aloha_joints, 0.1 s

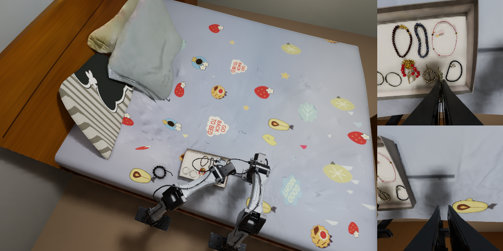R joints -2 113 104 -81 0 -1, 373 -242 141, -1 1 -100, -1 -100 -1, 16. L joints -43 122 105 -64 -9 -42, 347 -61 102, 23 0 -97, -1 -100 0, 6. Camera 42 16 1375, 41 13 -90, 31 -95 0
[-0.757, 2.125, 1.839, -1.116, -0.156, -0.728, 0.06, -0.042, 1.978, 1.807, -1.413, -0.008, -0.026, 0.17]

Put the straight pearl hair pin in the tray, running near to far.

[-0.774, 2.162, 1.889, -1.140, -0.205, -0.788, 0.01, -0.042, 1.978, 1.807, -1.413, -0.008, -0.026, 0.16]
